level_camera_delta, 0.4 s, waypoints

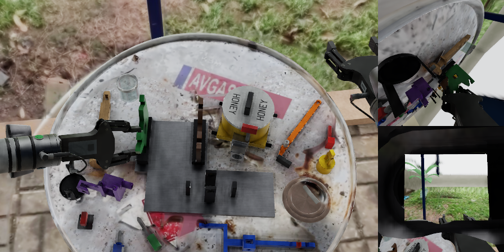R 273 592 501, -12 25 96, 99 -2 13, 66. L -106 758 416, 88 36 31, 3 -70 71, 38. Camera 846, 0 86 51, 100 0 0

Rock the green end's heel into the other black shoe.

L499503492496500500462
